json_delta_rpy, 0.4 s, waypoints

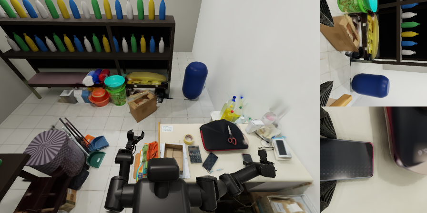R 299 -789 0, 50 -6 -86, -11 -99 0, 77. L 594 209 94, 95 -16 -26, -17 -99 1, 95. Camera -128 19 1186, 69 -2 -73, -1 -100 1

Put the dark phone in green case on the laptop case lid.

{"right": {"position": {"x": 33.9, "y": 31.4, "z": 124.9}, "rotation": {"roll": -0.6, "pitch": -2.0, "yaw": 0.1}, "grip": 0.63}}
